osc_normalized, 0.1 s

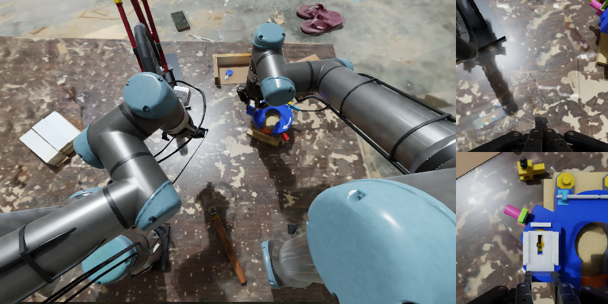R 511 -102 145, 0 0 -100, -44 -90 0, 25. L 355 123 218, 22 -5 -97, -20 -98 0, 0. Camera 82 12 780, 36 -3 -93, -1 -100 2

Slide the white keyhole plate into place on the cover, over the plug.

[0.005, -0.002, 0.000, 0.000, 0.000, 0.000, 0.99, 0.000, 0.000, 0.000, 0.000, 0.000, 0.000, 0.99]
